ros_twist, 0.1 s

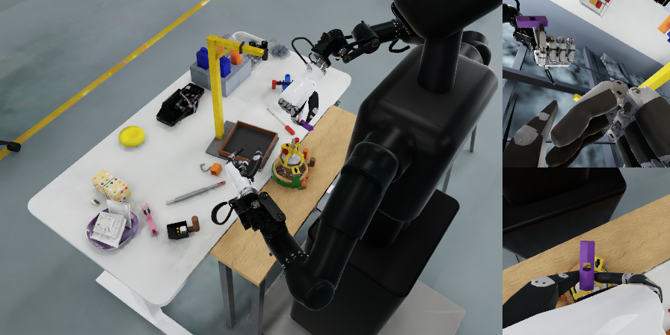R 295 -7 243, -50 26 -83, 37 93 7, 14, tips -15 127 190, -16 169 200, -26 128 150, -48 134 143, -69 139 137. L 360 169 233, 37 -86 35, 85 15 -51, 59, tips 57 116 194, 59 196 201, 60 135 146, 80 139 136, 101 145 128. Camera -145 775 1143, 40 -48 -78, -77 -64 0

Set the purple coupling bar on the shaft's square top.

right_twist: {linear: {x: 0.025, y: 0.013, z: -0.047}, angular: {x: -0.20, y: -0.48, z: 0.47}}
right_gripper: {position: 0.000}
right_thumb: {thumb_x: 0.000, thumb_y: 0.000, thumb_z: 0.000}
right_index: {index_x: 0.000, index_y: 0.000, index_z: 0.000}
right_middle: {middle_x: 0.000, middle_y: 0.000, middle_z: 0.000}
right_ring: {ring_x: 0.000, ring_y: 0.000, ring_z: 0.000}
right_little: {little_x: 0.000, little_y: 0.000, little_z: 0.000}
left_twist: {linear: {x: 0.000, y: 0.000, z: 0.000}, angular: {x: 0.00, y: 0.00, z: 0.00}}
left_gripper: {position: 0.065}
left_thumb: {thumb_x: 0.000, thumb_y: 0.000, thumb_z: 0.000}
left_index: {index_x: 0.000, index_y: 0.000, index_z: 0.000}
left_middle: {middle_x: 0.000, middle_y: 0.000, middle_z: 0.000}
left_ring: {ring_x: 0.000, ring_y: 0.000, ring_z: 0.000}
left_little: {little_x: 0.000, little_y: 0.000, little_z: 0.000}
